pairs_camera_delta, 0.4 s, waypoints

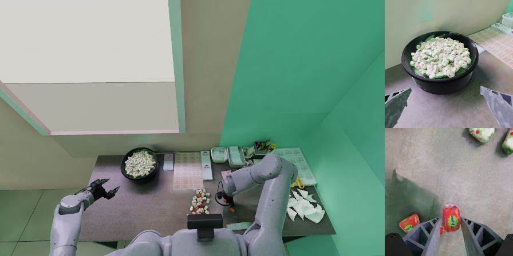R 215 462 1142, -1 64 77, -28 -74 61, 20. L -463 329 1043, 39 -19 90, 87 40 -30, 83. Camera 1220, 1 -63 -77

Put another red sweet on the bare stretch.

R: position x=+38 y=-11 z=+39 rotation rx=+0.3 ry=+12.3 rz=+14.9 grip=-20
